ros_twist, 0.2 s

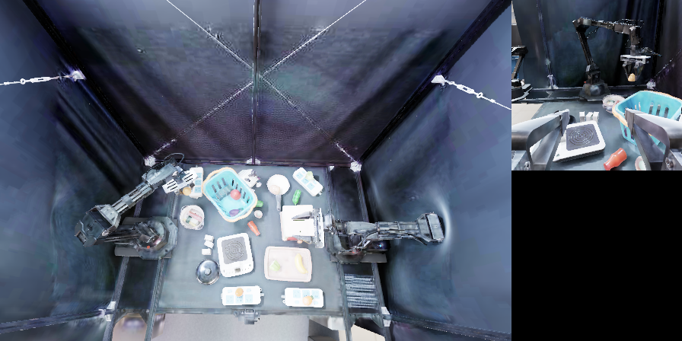R 5 -170 285, 2 100 -2, 100 -2 -3, 62. L 192 312 172, 3 -2 -100, -55 84 -3, 36. Camera -223 3 1253, 44 -1 -90, 2 -100 2

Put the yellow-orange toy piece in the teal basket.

right_twist: {linear: {x: 0.000, y: 0.000, z: 0.000}, angular: {x: 0.00, y: 0.00, z: 0.00}}
right_gripper: {position: 0.062}
left_twist: {linear: {x: -0.013, y: -0.194, z: 0.022}, angular: {x: -0.01, y: -0.11, z: -1.42}}
left_gripper: {position: 0.031}
